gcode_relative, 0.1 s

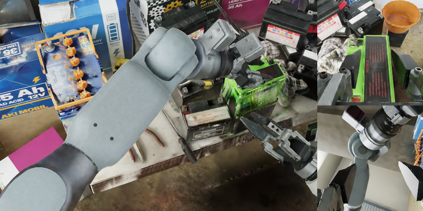R 489 -153 320, 67 67 32, 37 8 -93, 61. L 637 -249 232, 14 -78 -61, -98 -18 0, 41. Camera 116 100 1108, 48 -10 -87, -21 -98 0

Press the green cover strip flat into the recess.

T1 G91 G1 X0.0 Y0.0 Z0.0 A0.0 B0.0 C0.0 S61.0
T2 G91 G1 X-0.1 Y0.3 Z-0.7 A0.0 B0.0 C0.0 S38.4
